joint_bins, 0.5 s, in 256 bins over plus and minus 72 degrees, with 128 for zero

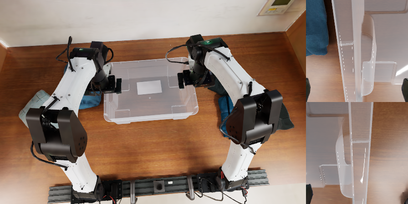R joints 11 119 102 -75 0 10, 386 -173 123, -4 -1 -100, 1 -100 1, 100. L joints -9 116 100 -74 -1 -7, 383 202 121, -4 2 -100, -1 -100 -2, 99. Camera 72 24 792, 36 -3 -93, -7 -100 0

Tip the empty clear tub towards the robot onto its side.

128 128 128 128 128 128 255 128 128 128 128 128 128 253
